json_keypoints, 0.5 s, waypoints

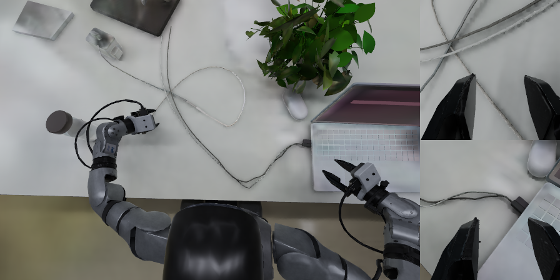R 163 -322 139, 60 51 -62, 65 -76 0, 43. L 329 243 47, 47 -53 -70, -88 -22 -43, 43. Camera 135 10 732, 17 4 -98, 3 -100 -4
{"right": {"points": [91.7, -383.7, 213.1, 142.8, -298.2, 139.2, 184.0, -346.0, 139.2]}, "left": {"points": [272.5, 306.1, 131.5, 301.9, 235.8, 33.7, 357.0, 249.6, 60.5]}}

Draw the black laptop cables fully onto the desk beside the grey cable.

{"right": {"points": [91.8, -383.7, 213.1, 142.3, -297.8, 139.0, 184.2, -346.3, 139.1]}, "left": {"points": [217.9, 340.1, 199.8, 261.9, 254.2, 121.7, 313.3, 286.1, 141.5]}}
